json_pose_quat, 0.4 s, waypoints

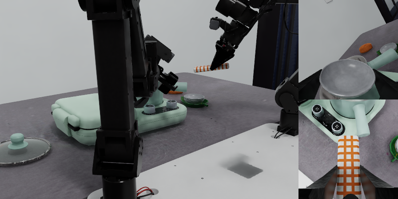R 197 -181 189, 40 31 -86, 62 -78 1, 33. L 284 -10 192, 69 -72 -1, -60 -56 -57, 77. Camera -440 593 361, 75 -61 -27, -63 -78 0
{"right": {"position": [0.197, -0.181, 0.189], "rotation": [0.083, -0.911, -0.318, -0.250], "gripper": 0.033}, "left": {"position": [0.284, -0.010, 0.192], "rotation": [0.070, 0.540, -0.464, 0.698], "gripper": 0.077}}

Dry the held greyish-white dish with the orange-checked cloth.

{"right": {"position": [0.200, -0.214, 0.139], "rotation": [0.065, -0.924, -0.240, -0.292], "gripper": 0.021}, "left": {"gripper": 0.065}}
